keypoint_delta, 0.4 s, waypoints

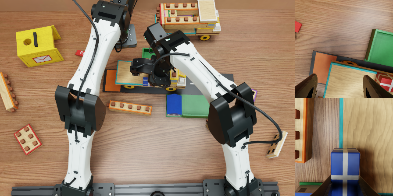R 26 811 356, -24 97 -4, 6 6 100, 25. L -86 736 462, -4 96 27, 99 0 16, 54. Camera 908, 1 94 34, 100 -1 0

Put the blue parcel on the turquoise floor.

R501497504496502520494498494 L500500500496500500505500501
